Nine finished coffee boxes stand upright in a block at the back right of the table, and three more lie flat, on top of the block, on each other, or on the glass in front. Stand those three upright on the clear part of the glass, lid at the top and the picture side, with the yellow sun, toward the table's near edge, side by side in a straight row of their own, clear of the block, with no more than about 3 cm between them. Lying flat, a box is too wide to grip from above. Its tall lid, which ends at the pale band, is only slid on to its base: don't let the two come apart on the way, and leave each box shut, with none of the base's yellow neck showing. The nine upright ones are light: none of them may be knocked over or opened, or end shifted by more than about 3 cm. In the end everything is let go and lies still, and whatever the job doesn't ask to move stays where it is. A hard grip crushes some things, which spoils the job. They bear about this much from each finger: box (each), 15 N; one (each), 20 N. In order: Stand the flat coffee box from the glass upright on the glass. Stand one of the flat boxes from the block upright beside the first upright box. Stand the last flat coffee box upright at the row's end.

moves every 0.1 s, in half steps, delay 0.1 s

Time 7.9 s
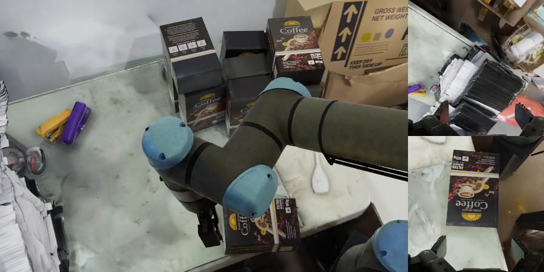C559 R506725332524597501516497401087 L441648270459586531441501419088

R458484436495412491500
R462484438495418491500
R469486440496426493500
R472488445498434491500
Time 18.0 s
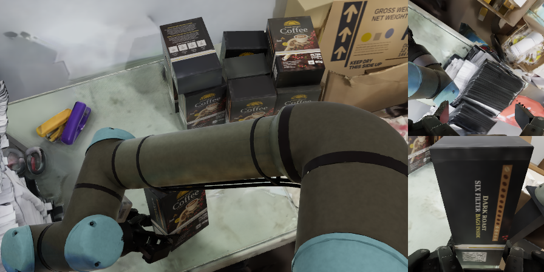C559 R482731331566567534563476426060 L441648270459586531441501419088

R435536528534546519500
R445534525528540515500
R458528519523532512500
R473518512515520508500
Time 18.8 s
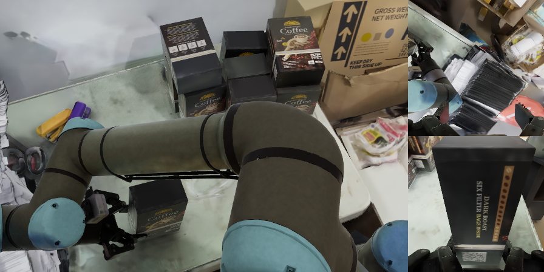C559 R468739337566569528535505406060 L441648270459586531441501419088

hold
R508508504499500498500
R515516506497500497500
R518518506
R517522504
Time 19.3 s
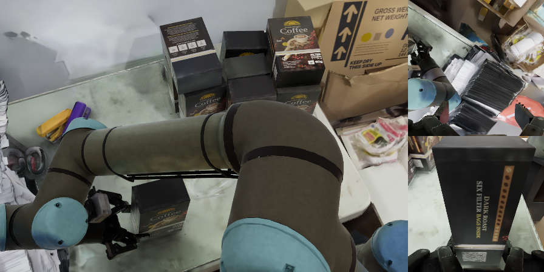C559 R470741337567569527535503406060 L441648270459586531441501419088

R518524506
R512518505
R514516507
R515514506
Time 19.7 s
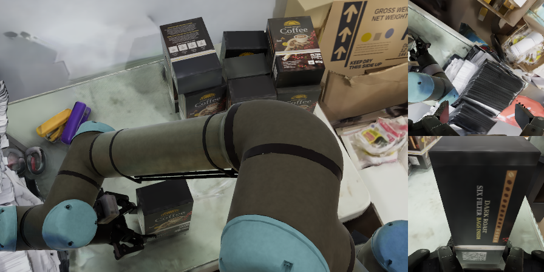C559 R473744338567569527535503406060 L441648270459586531441501419088

R514512504
R505504503
R498502501
R498500501500500500528
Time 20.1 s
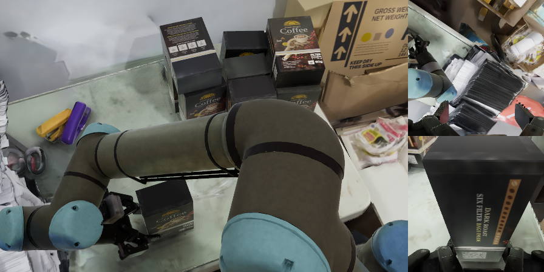C559 R474746339567569527535503406060 L441648270459586531441501419088

R500500500500500500528
R499498498500500500528
R497496500500500500516
R492486496
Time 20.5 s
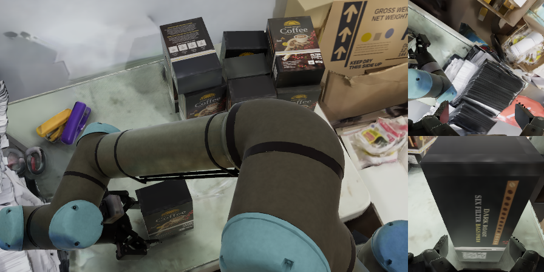C559 R474746339567569527535503406086 L441648270459586531441501419088

R485478494
R482472491
R481470493
R482470491
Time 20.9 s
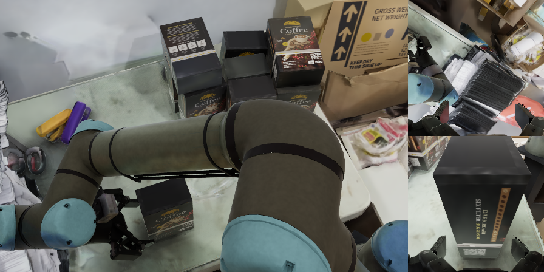C559 R472743338567569527535503406088 L441648270459586531441501419088

R481470493
R486478493
R492488496
R499496498
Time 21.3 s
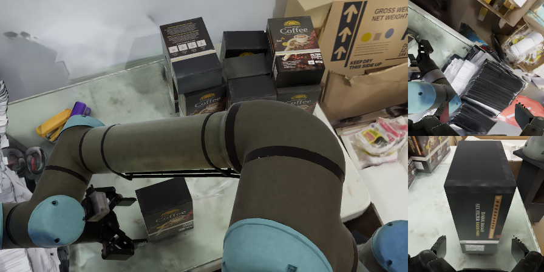C559 R469738337567569527535503406088 L441648270459586531441501419088

hold
hold
R486478517496504508500
R452420564484512534500
R417334632475518567500
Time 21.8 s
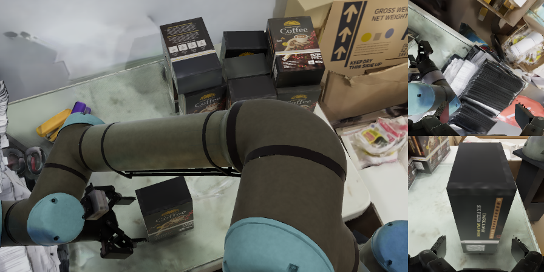C559 R468736339565571525533502406088 L441648270459586531441501419088

R407248689476516596500
R442316634488508567500
R466296635498502569500
R487290628507498565500
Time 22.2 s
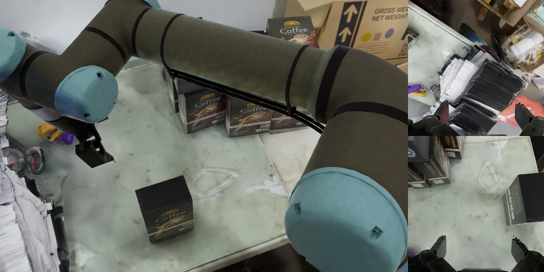C559 R454701365527596511524504403088 L441648270459586531441501419088

R494312614506498555500
R503392557507498528500
R501464517502498509500
R502470514502500509500
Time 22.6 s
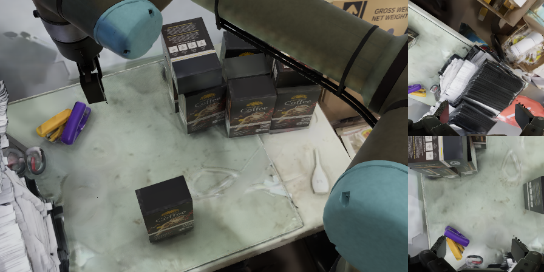C559 R453673382499599514522514404088 L441648270459586531441501419088

hold
hold
hold
R507506512
R528518539496498501500
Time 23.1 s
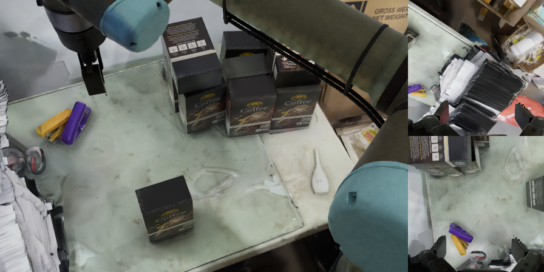C559 R453671383497599515522515404088 L441648270459586531441501419088

R558538576490496501500
R591556609486496502500
R619568627483496504500
R641574632481494508500
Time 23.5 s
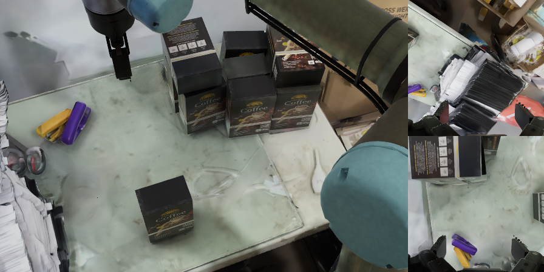C559 R465678397496600508524509403088 L441648270459586531441501419088

R655574626482494513500
R657572614486494514500
R651566598490496516500
R634554576493496516500
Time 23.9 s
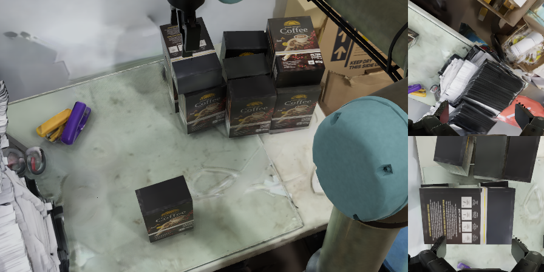C559 R493692419488599497527500404088 L441648270459586531441501419088

R607542554494498515500
R567524530498498510500
R530512511
R507502502
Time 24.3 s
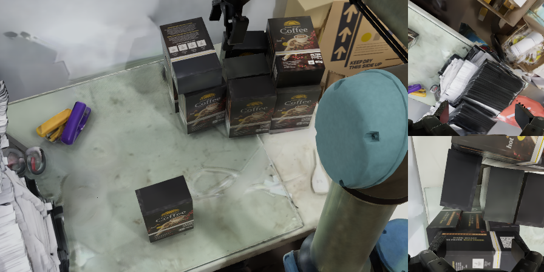C559 R510699429480598494528500404088 L441648270459586531441501419088

hold
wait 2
R497512500
R496524498
R495534497
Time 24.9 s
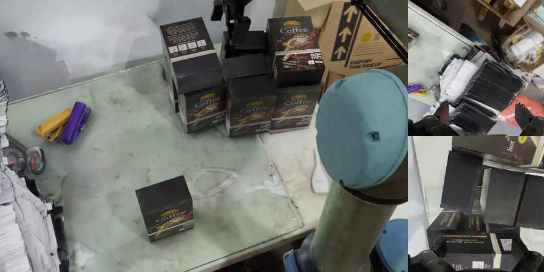C559 R511700429480598494529500404088 L441648270459586531441501419088

R493534495
R492534496
R492536496
R495536497
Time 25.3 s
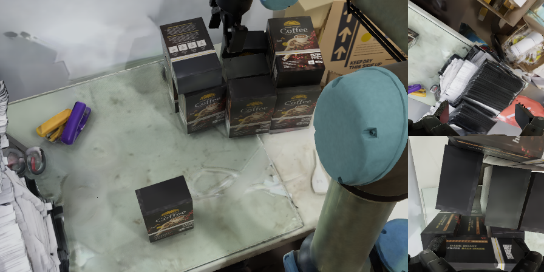C559 R510705428480598494529500404088 L441648270459586531441501419088

R495530497
R486522499500492500500
R474514500500484500500
R467512501500478500500
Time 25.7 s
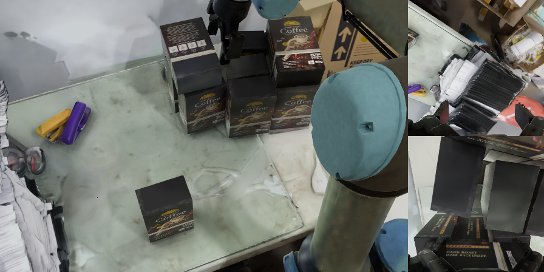C559 R508710428480598494531500405088 L441648270459586531441501419088

R478508502499484498500
R480506501499480498500
R476502502499472498500
R478502502500478500500
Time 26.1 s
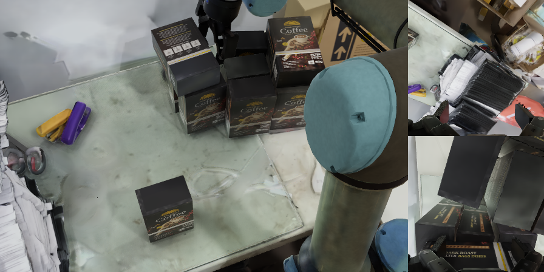C559 R503711428482598491543500410088 L441648270459586531441501419088

R478502502500476500500
R476502499500474500500
R479502499500476500500
R493490501499490498500
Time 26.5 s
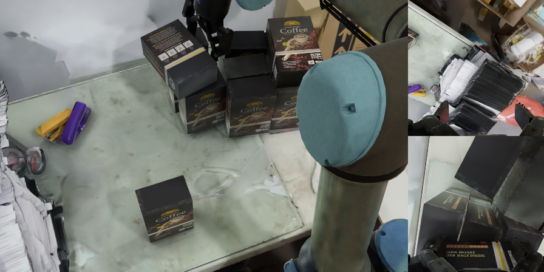C559 R499711429483598489557500418088 L441648270459586531441501419088

R504478502
R505468503
R505470503
R507468505
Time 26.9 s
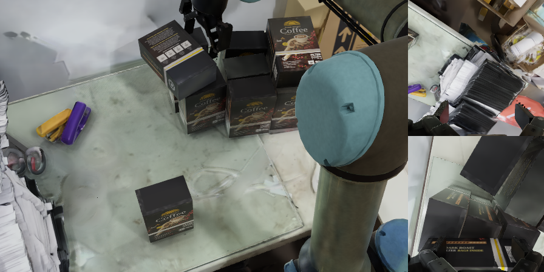C559 R499707429484598487559499419088 L441648270459586531441501419088

R505472503
R505472503
R504470505
R505466506
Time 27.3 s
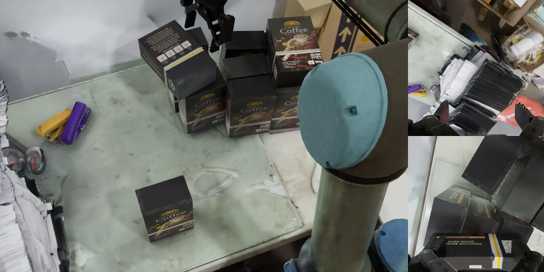C559 R500702429484598487559499419088 L441648270459586531441501419088

R505466503
R505468503
R504472502
R503484503
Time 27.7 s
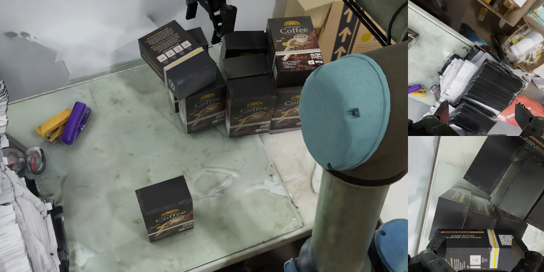C559 R500696430484598487559500419088 L441648270459586531441501419088

R503494500
hold
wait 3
R492498494499496498500
R474490478495484488500
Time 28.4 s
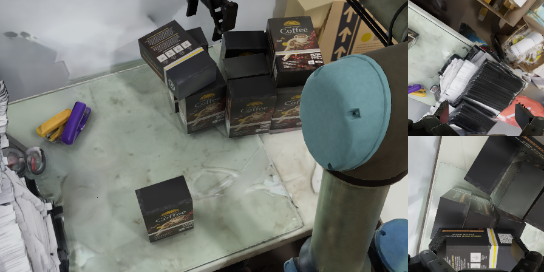C559 R501695430484598488559499420088 L441648270459586531441501419088

R446478454494468474500
R427466434494454461500
R417456416494444455500
R417448410496440454500
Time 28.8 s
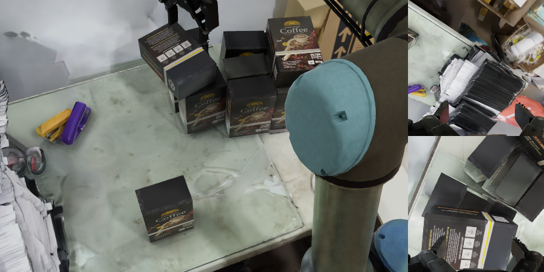C559 R491690421504598483574485434088 L441648270459586531441501419088

R426448414495442457500
R441454426499452464500
R462468451499468477500
R482486478499484490500
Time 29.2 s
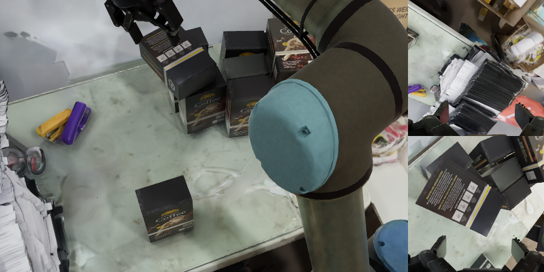C559 R479681406534593488585464462088 L441648270459586531441501419088

R495498497
hold
hold
hold
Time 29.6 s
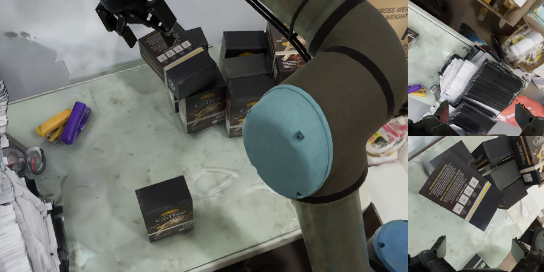C559 R478679405537592489586462466088 L441648270459586531441501419088

hold
R503512500499498493500
R513536500491488476500
R526566500482474453500
R533586502472460432500
R529590507469452422500
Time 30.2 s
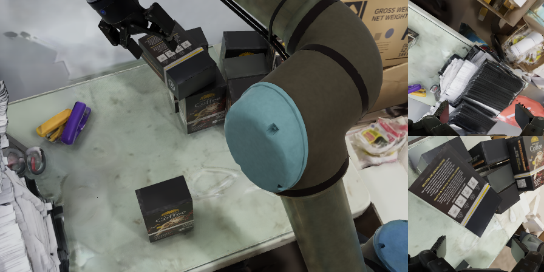C559 R481687405555583487579444478088 L441648270459586531441501419088

R520586515465446420500
R507574520464448429500
R497560521469454440500
R493538516479470463500
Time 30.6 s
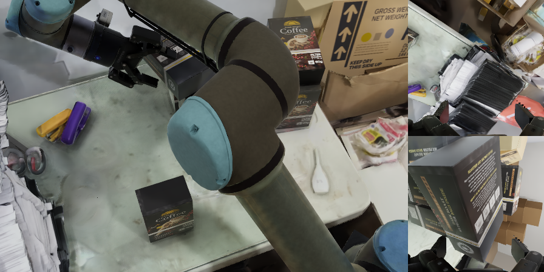C559 R484702407589545497545412515088 L441648270459586531441501419088

R496518508492486484500
R498504501
hold
hold
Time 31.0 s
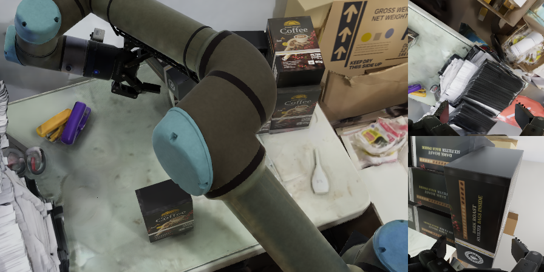C559 R483706409594534503533409524088 L441648270459586531441501419088

hold
R511502501
R523506502
R531508503500498500500
R531506503
R533506502
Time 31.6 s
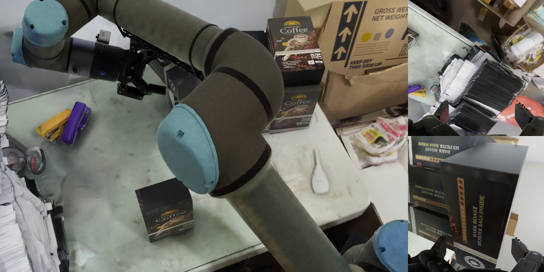C559 R487707409594534504532408524088 L441648270459586531441501419088

R534506503500498500500
R534508503
R524504504
R514490504
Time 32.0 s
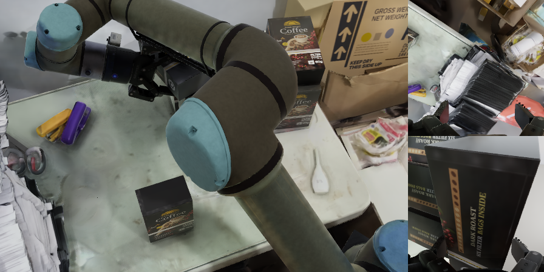C559 R493709409594534505532408524088 L441648270459586531441501419088

R505474503
R507466505
R505464506
R505464506
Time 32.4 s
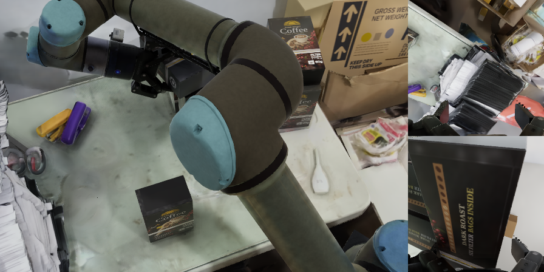C559 R494705410594534505532408525088 L441648270459586531441501419088

R504464505
R504474502
R503486503500500500472
R501494502500500500472
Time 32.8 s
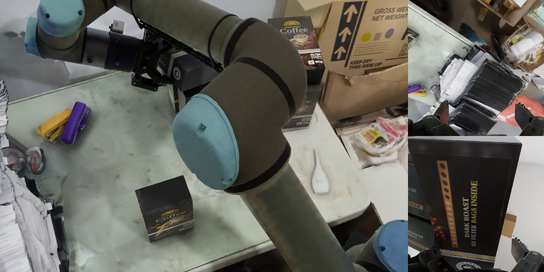C559 R495700410594534505532408524088 L441648270459586531441501419088

R501496502500498500472
R501500502500498500487
hold
hold
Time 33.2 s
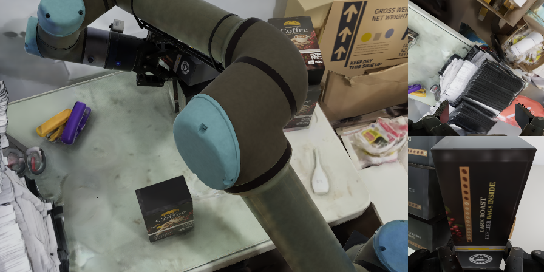C559 R495700410594534505532408525060 L441648270459586531441501419088

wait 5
R497488497
R492478494
R491468492
R488468492
R491470492
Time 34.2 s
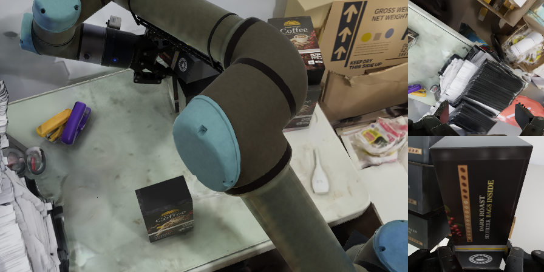C559 R494696410594534506532408525060 L441648270459586531441501419088

R488470492
R492478494
R495488497
hold
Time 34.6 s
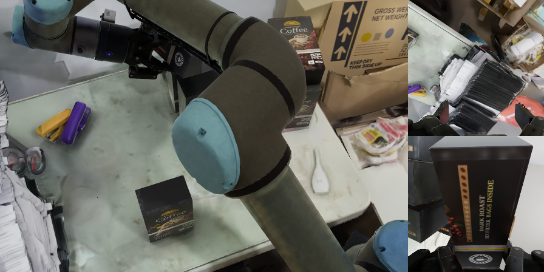C559 R492690408594534506532409525060 L441648270459586531441501419088

hold
hold
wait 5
R502500496501504502500
R507496484509510505500
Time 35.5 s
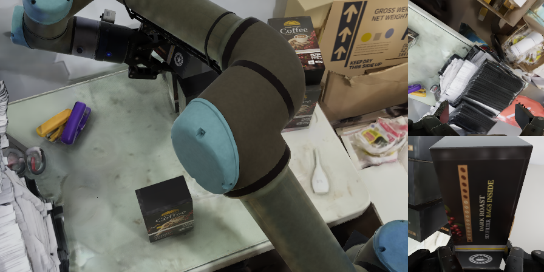C559 R492690408594534505532408525060 L441648270459586531441501419088

R519488466520520509500
R527480449531528513500
R532476432538536515500
R534478419544544518500
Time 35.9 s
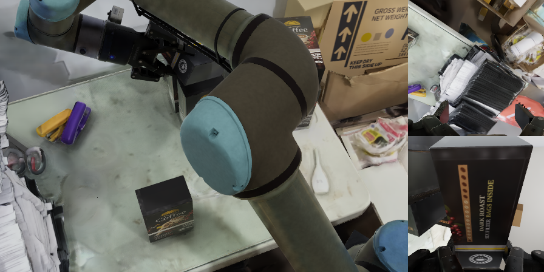C559 R495689401592539498539408507060 L441648270459586531441501419088

R537478410547550518500
R537480404548554517500
R535482401547556513500
R532488403544556513500
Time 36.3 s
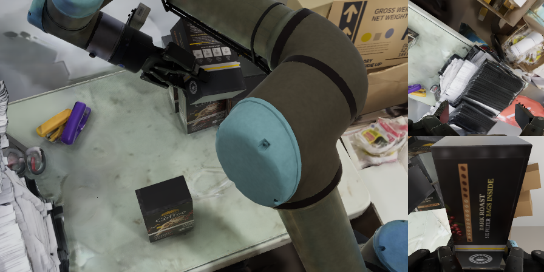C559 R502685385584551483544416468060 L441648270459586531441501419088

R527492410540554511500
R522494420533550509500
R516496432528542505500
R513498447519532505500
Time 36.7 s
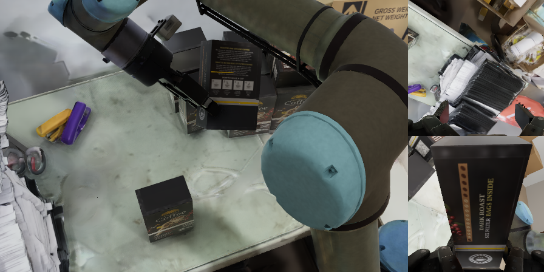C559 R506684369573562471533431436060 L441648270459586531441501419088

R509500467514520504500
R504498486507510502500
hold
hold
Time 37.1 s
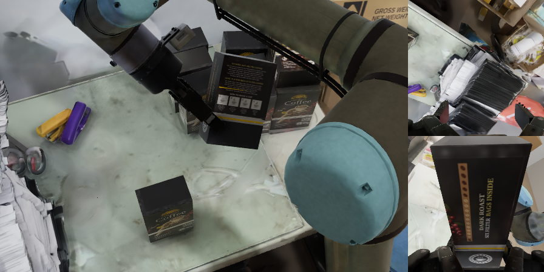C559 R508684363568565467525437427060 L441648270459586531441501419088

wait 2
R503502500
R506508501503508500500
R513518500504518499500
R517528499509532498500
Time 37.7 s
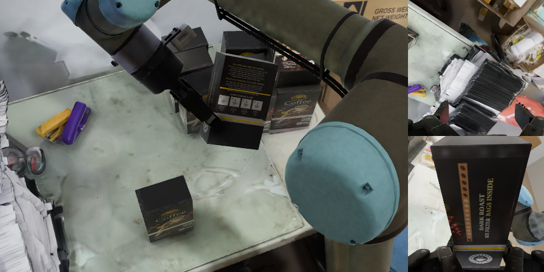C559 R508685363567565466523437426060 L441648270459586531441501419088

R523536496512540498500
R526544494513550497500
R529552491515558496500
R528558490515566493500
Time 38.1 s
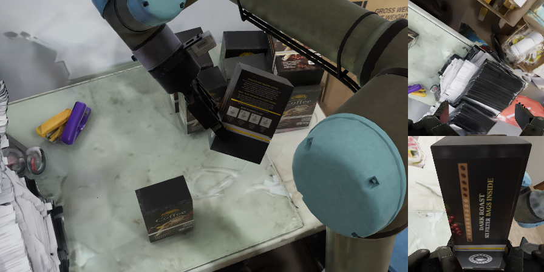C559 R512692363558567454501442418060 L441648270459586531441501419088

R529562489516572492500
R530566486515578487500
R528568484514584486500
R524570482512588483500
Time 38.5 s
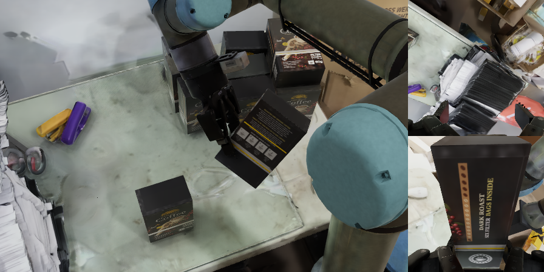C559 R518704360537570438460452422060 L441648270459586531441501419088

R520570481507592481500
R516570482503592479500
R510568481501594479500
R506566482496594480500
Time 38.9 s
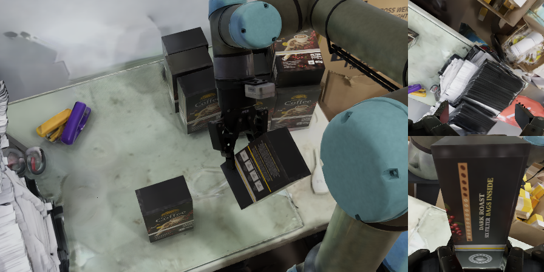C559 R521717357506570429418463457060 L441648270459586531441501419088

R503562482493596480500
R500558484489594481500
R495554488486592483500
R492548491483588486500
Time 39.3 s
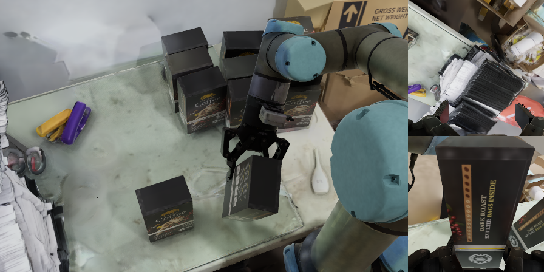C559 R522728354472568432404474514060 L441648270459586531441501419088

R489544493481584487500
R488538495479578487500
R486534499477572491500
R486528499476566494500
